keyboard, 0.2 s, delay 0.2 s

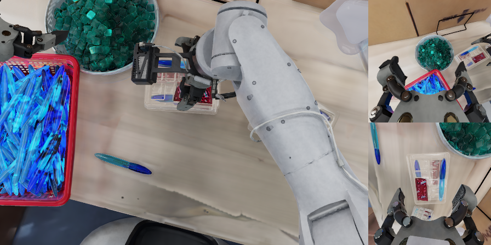R -3 829 221, -35 94 3, 8 0 100, 121. L -251 694 296, 43 59 68, 86 -3 -52, 121. Camera 926, 0 99 16, 100 0 0

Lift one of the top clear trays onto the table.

R> d2 f14 w1
